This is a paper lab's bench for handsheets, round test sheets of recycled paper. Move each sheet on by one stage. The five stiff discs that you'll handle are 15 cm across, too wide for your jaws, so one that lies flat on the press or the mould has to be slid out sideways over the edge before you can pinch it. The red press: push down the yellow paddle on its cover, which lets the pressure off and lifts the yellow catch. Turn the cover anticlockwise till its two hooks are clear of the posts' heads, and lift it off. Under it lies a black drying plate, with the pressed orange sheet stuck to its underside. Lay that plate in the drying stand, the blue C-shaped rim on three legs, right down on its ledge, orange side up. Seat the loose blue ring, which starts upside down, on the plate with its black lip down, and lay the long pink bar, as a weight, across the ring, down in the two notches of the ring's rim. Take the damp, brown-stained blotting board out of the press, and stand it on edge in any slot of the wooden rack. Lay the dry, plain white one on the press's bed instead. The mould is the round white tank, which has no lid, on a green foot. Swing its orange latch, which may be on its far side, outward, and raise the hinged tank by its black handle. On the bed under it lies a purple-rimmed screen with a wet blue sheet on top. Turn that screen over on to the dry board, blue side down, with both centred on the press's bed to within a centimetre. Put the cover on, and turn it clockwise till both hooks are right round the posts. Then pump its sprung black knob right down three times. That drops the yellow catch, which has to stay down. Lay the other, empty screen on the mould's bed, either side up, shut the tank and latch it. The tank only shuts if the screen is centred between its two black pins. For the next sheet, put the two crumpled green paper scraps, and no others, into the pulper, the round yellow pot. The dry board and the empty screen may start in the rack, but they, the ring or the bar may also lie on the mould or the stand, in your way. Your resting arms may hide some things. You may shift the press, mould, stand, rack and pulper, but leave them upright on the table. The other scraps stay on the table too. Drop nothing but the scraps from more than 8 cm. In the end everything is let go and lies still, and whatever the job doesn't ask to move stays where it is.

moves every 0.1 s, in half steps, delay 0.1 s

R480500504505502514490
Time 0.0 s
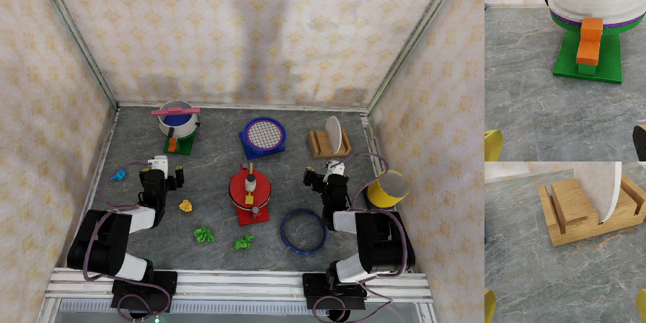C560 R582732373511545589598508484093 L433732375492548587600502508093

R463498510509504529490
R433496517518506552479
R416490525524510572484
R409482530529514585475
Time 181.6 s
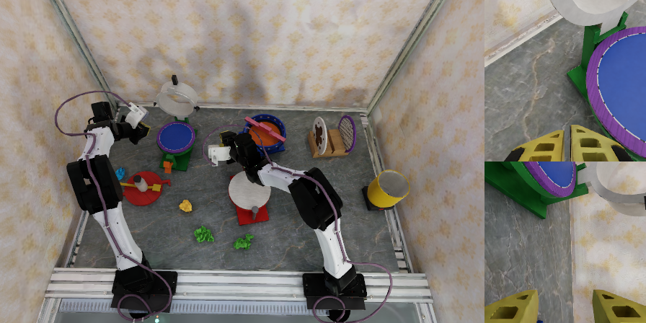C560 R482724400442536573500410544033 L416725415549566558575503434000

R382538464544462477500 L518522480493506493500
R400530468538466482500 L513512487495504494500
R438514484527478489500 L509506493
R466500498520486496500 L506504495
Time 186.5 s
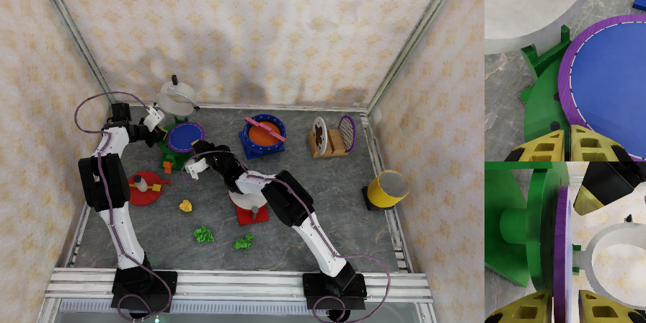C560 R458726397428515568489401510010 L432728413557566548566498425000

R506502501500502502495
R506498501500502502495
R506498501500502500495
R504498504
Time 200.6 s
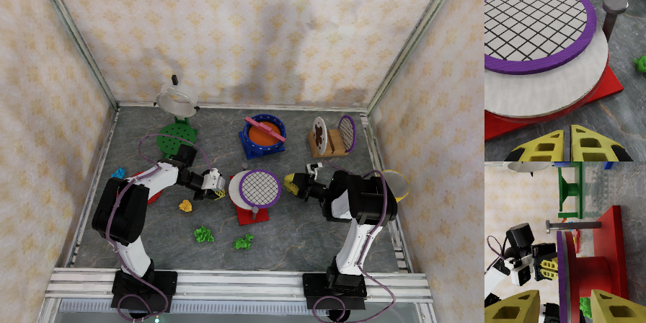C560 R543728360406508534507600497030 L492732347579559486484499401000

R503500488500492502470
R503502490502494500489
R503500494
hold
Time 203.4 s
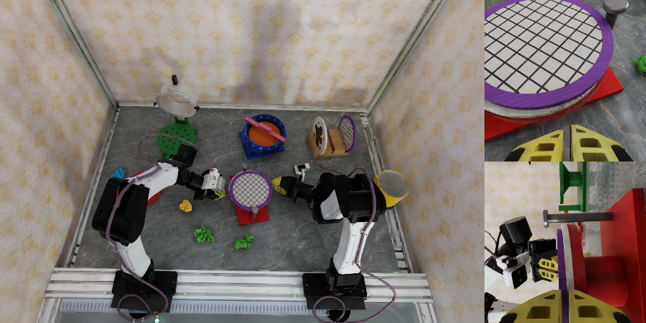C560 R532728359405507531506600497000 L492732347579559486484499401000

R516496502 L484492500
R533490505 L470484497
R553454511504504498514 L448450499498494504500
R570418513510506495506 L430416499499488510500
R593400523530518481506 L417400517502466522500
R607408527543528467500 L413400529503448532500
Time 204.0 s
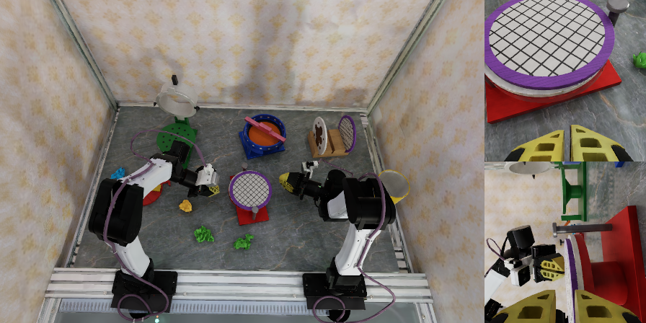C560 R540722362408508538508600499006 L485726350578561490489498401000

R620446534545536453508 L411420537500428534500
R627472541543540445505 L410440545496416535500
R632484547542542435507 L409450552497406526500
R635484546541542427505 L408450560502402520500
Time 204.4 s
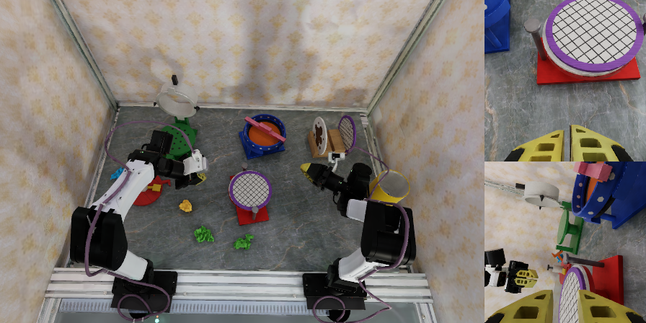C560 R558712367419514558530594518013 L474713356568572515520501402000

R637480546540540419507 L408446566509398509500
R639478544537538414500 L408448568514396501500
R641478546529534409506 L408450566519396492500
R643478543524530405500 L410446568525396485500
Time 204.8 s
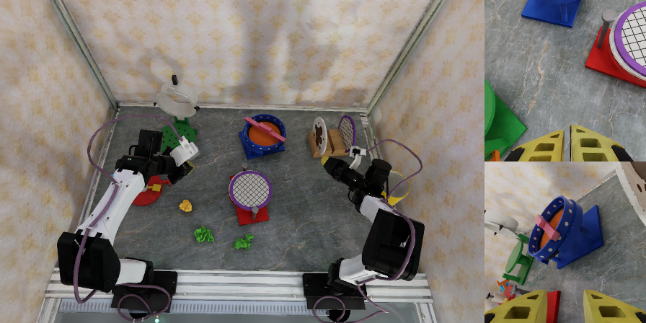C560 R579711375442528577565573522021 L463706364550575543561504421000

R645478543516526402500 L413440571532398479500
R647484541510524398500 L415432573537400472500
R643508541500522403500 L424434564537414472500
R639534544490520407500 L432432557538424474500
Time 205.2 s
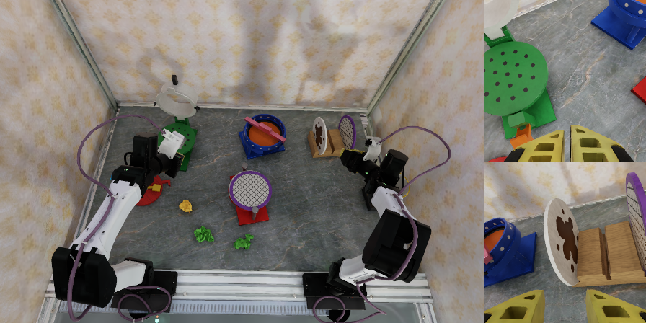C560 R598709383470540587593534517024 L453702372530568567590503456000

R597542542489514435500 L448442542532446483500
R559532542491506457500 L460450526527464489500
R531504527497502474500 L473460515522480496500
R520482520502500484500 L481464508520486498500
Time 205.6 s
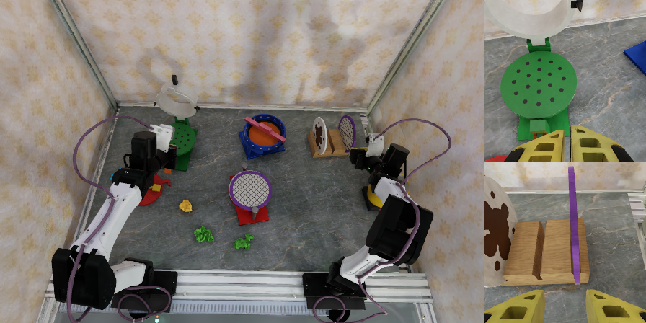C560 R611719389489552585599506509024 L447698377519561577598498478000

R511470513505498489500 L483468506518490500500
R507470513507498491500 L484470504516492500500
R505472512505498493500 L488470503514494501500
R505472512505498493500 L490478505512496501500
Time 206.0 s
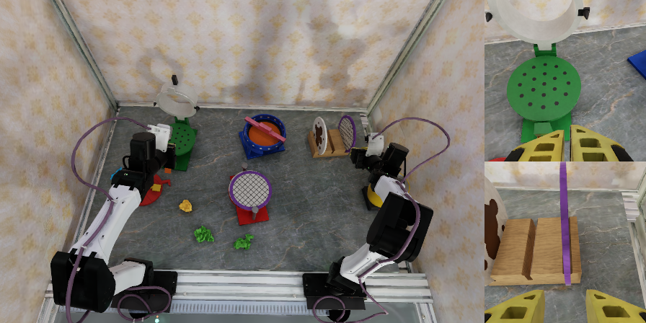C560 R613719389492552585600503508024 L446696377516558580598498481000

R503474510506498495500 L494490505506496501500
R502482504
R498494498
R498496498 L500504500
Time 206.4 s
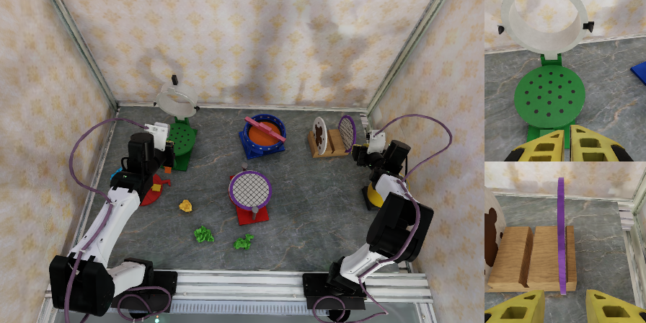C560 R613716391493551586600500509024 L445693378514554583599499484000

R498496498 L502504500
R498494498 L502504500
R498494498 L502504500
R498494500 L502504500
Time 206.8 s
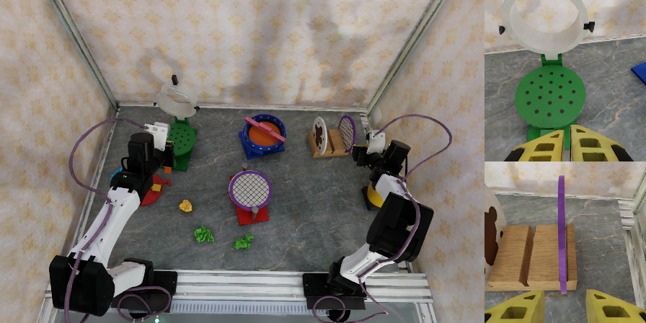C560 R613717391493551586600500509024 L445693378514554583599499484000

R498494500 L502504500
R500492500 L502504500
R500494500 L502504500
R500494500 L502504500
R500494500
R500494500 L502504500
R498494500
R498494500
R500496500
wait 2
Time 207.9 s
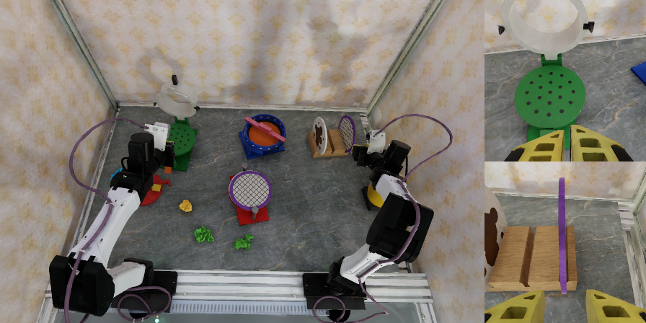C560 R613716391493551586600500509024 L445693378514554583599499484000

hold
R499504508
R498508516
R495516531
R492526543
R495542551
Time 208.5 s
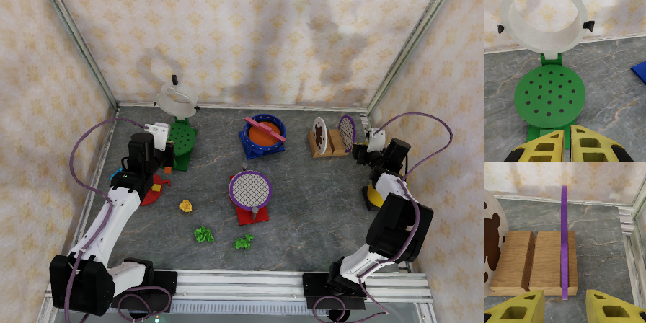C560 R612714393492549587599499510024 L445694378514554583599499484000

R499556550496502502500
R505552544496504502500
R508544537498506500500
R511532527498506500500
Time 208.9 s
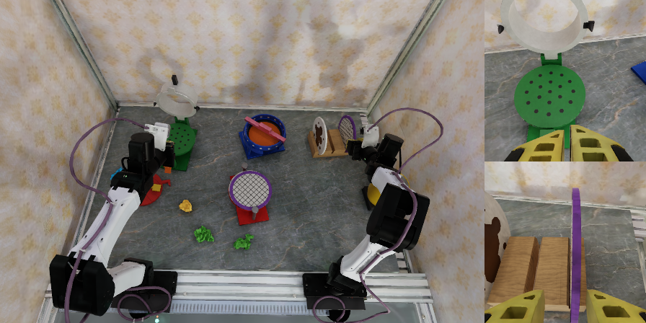C560 R610718399489550586599500513024 L445694378514554583599499484000

R512528519498508500500
R511528513498508500500
R511530511496508500500
R511532511496506500500
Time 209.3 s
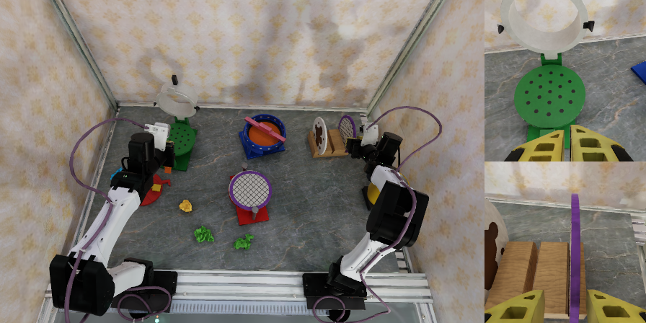C560 R610718400489549587599500513024 L445694378514554583599499484000

R511532509496506500500
R509530507496506500500
R506516503
R502504504
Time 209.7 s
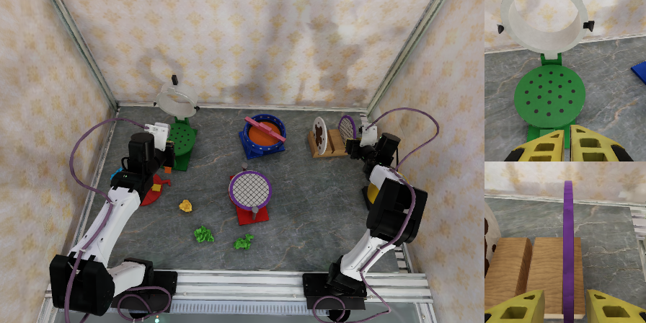C560 R611722401491551586599501511024 L445694378514554583599499484000

hold
hold
hold
hold
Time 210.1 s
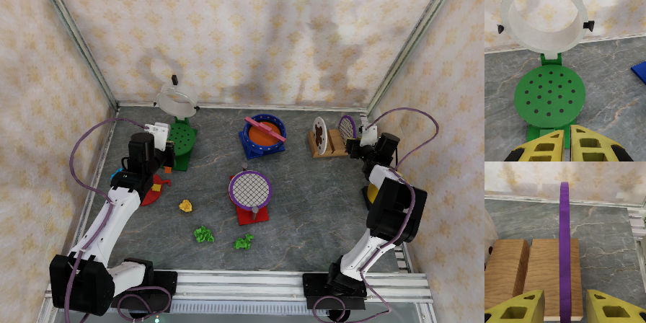C560 R612722402492550586600500509024 L445694378514554583599499484000

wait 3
R500502498500498500476
R498500498500498500476
R500486498500498500492
R500472498500500500495
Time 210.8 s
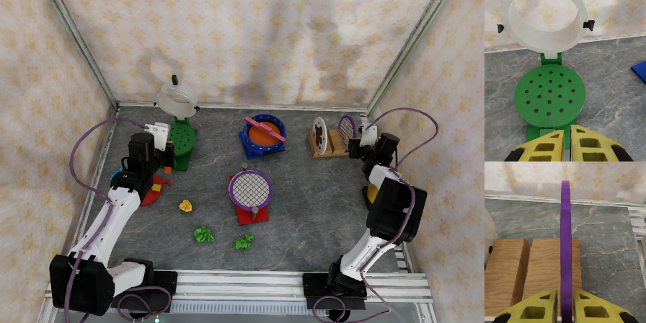C560 R612722402492550586600500510006 L445694378514554583599499484000

R500448498500500500495
R500424496500500500495
R502386484
R505354467
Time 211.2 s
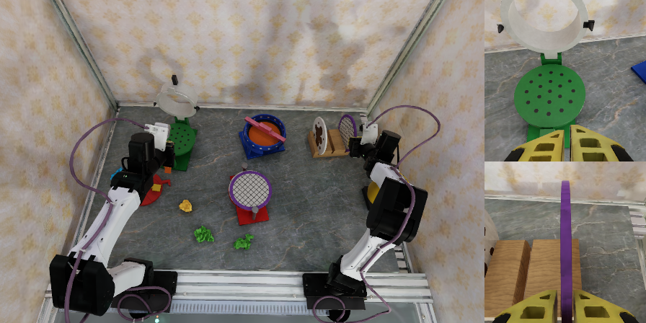C560 R612720402491553585600502510006 L445694378514554583599499484000

R507336433508500497495
R506338407506498497495
R494358384504496496495
R475378378501490494495
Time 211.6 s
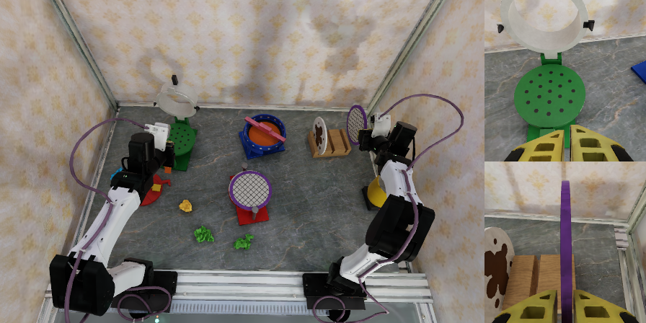C560 R613699395494550586600500507006 L445694378514554583599499484000

R430402383501480488495
R396422390502472480495
R367454403503464470495
R348484415502458464495
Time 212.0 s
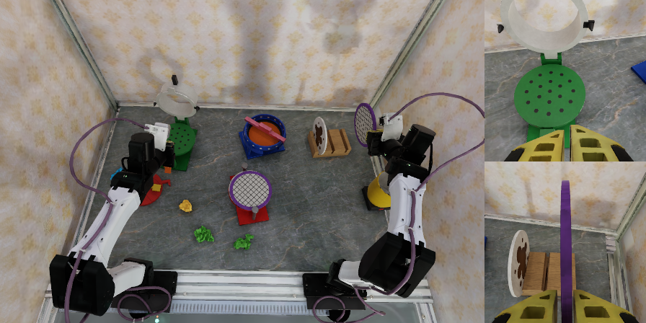C560 R606681381493547588599491513006 L445694378514554583599499484000

R350506431505458455495
R363512442509462449495
R371514457516464444495
R376510469524464441495
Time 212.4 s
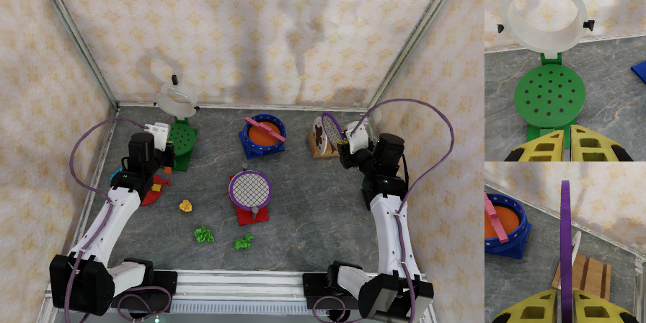C560 R578681371479547586589472537006 L445694378514554583599499484000

R382508482530466443495
R387502494538468442495
R388496506543470445495
R389494514547472449495
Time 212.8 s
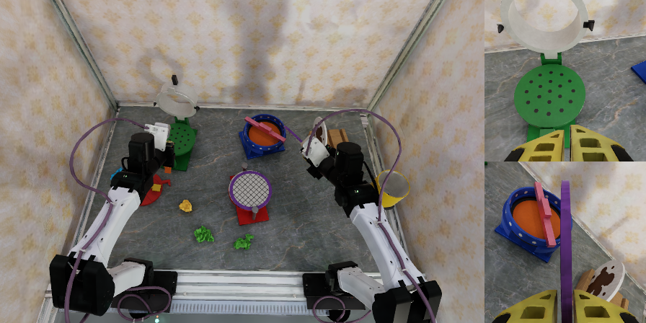C560 R554687367468547583566448554006 L445694378514554583599499484000

R390500525547474453495
R389510532546476455495
R389510534546476459495
R385504534548476463495
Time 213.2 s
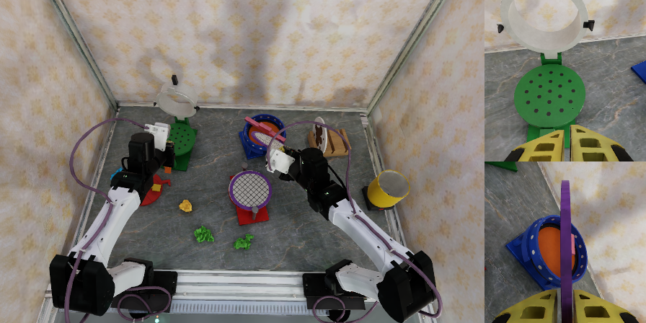C560 R531692369461541582540427556006 L445694378514555583599499484000

R385498536551478467495
R381494538551478471495
R380484545552480477495
R376470549552480482495
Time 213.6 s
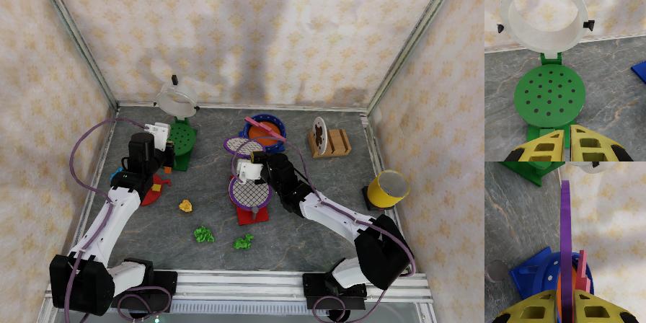C560 R510704372454539580514414549006 L445694378514555583599499484000

R375464551553482486495
R375468551551482489495
R377482553547484489495
R381492553543486489495
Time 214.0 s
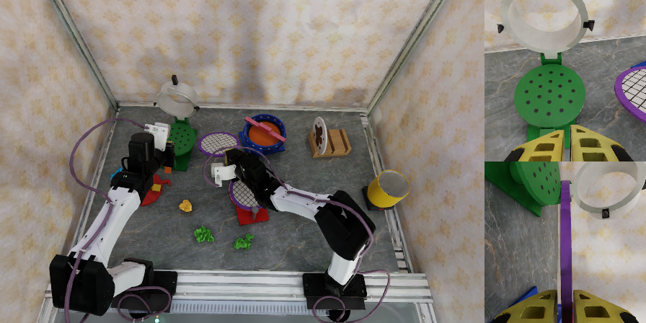C560 R488709378447530579498406535006 L445694378514555583599499484000

R387504558537488492495
R392510559534490495495
R409512558528494499495
R423514552522498500495
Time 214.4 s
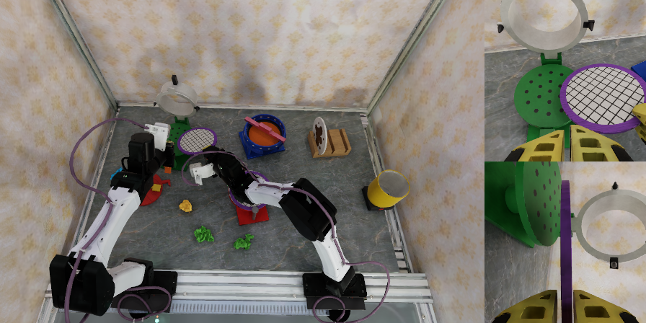C560 R469718387442524578490403522006 L445694378514555583599499484000

R446504538516500502495
R461494530513502505495
R482482518511502505495
R493478513510502503495
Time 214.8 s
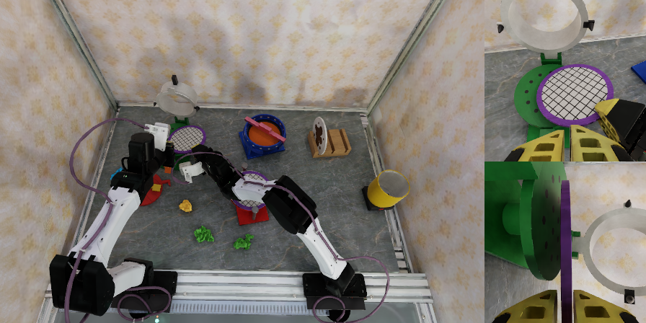C560 R460724392441521578489402518006 L445694378514555583599499484000

R499478508508504503495
R501478508508504503495
R501476508508504503495
R501478508508502503495
